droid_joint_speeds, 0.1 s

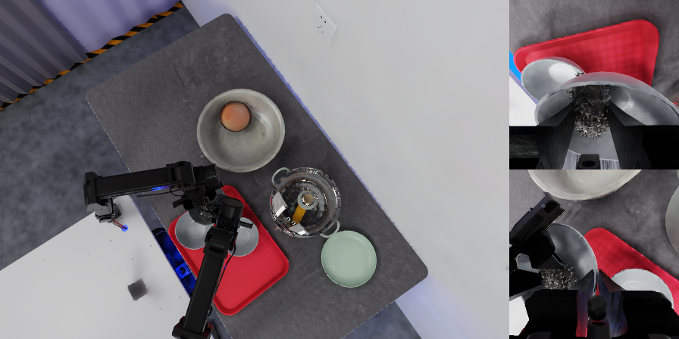R joints 40 124 124 -66 -12 5, 369 42 181, 18 41 -90, 62 -76 -22, 5. L joints -23 109 99 -77 21 -103, 318 104 149, -8 -35 -93, 98 -19 -2, 36. Camera 394 -107 1300, 11 18 -98, 82 -57 -1

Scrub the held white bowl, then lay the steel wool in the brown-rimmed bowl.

[0.00, 0.01, 0.00, 0.01, 0.00, 0.00, 1.00, 0.05, -0.28, -0.34, 0.85, 0.23, -0.08, 1.00]
